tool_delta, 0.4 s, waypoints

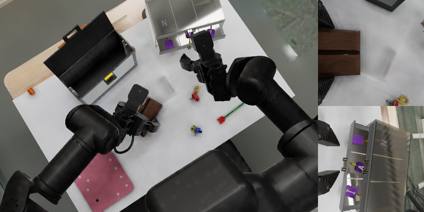R 109 1251 365, -23 83 51, 92 2 39, 50. L -57 1330 189, 16 95 27, 86 0 -50, 90. Camera 1338, 0 99 16, 100 0 0

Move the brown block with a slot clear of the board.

R487509503489497512501 L500500500500500500459
